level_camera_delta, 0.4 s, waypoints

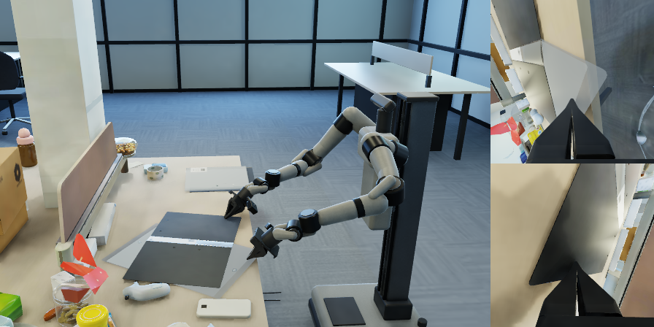R -75 821 1631, -66 65 -38, -57 -76 -31, 0. L 14 822 1329, -67 73 14, 72 68 -15, 0. Base. Camera 834, 0 34 94, 100 0 0

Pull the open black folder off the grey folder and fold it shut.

R513506499501500498500 L503506501500500498500 B500500500
